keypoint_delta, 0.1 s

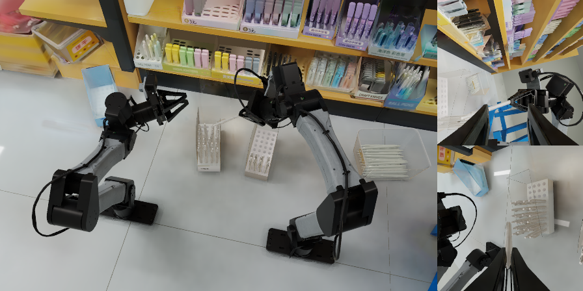R 70 811 622, -62 69 38, 73 68 -5, 7. L -103 815 674, 94 -9 34, -2 -98 -20, 39. Camera 1100, 0 84 54, 100 0 0

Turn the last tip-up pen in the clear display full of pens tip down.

R520513485465436507445433513 L509504486511502446514511447
